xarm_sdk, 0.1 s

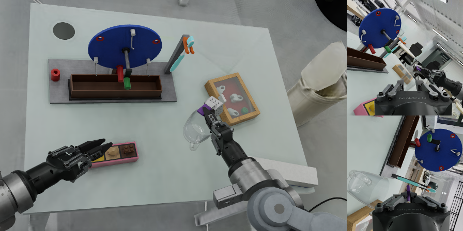R 510 -171 151, 92 19 -34, 25 35 90, 7. L 430 81 150, 50 -86 -9, -58 -41 71, 27. Camera 161 195 880, 40 -33 -86, -13 -94 31
right.set_servo_cartesian([510.5, -170.6, 150.8, 110.5, 16.2, 107.7])
right.set_gripper_position(57)
left.set_servo_cartesian([430.3, 81.1, 149.9, 97.4, -44.6, 25.0])
left.set_gripper_position(229)

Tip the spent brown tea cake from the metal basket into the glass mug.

right.set_servo_cartesian([501.2, -169.6, 127.1, 103.4, 34.6, 102.7])
right.set_gripper_position(0)
left.set_servo_cartesian([430.5, 81.2, 149.8, 97.4, -44.6, 25.0])
left.set_gripper_position(231)
